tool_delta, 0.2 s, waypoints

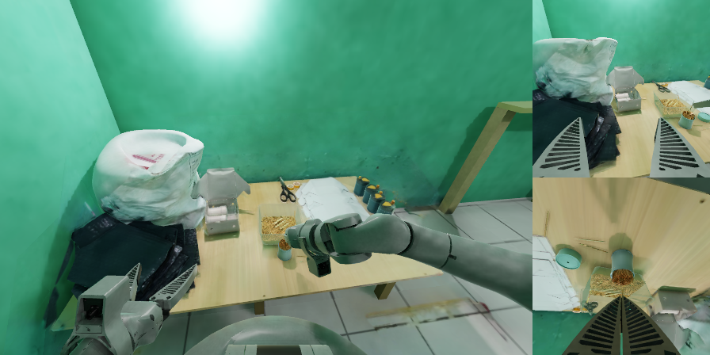R 77 558 505, -24 71 67, -94 0 -34, 0. L -228 447 301, 2 37 93, 100 0 -2, 119. Base. Camera 678, 0 54 84, 100 0 0

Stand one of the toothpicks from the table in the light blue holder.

R502499505500500500500 L500500500500500500499 B500500500
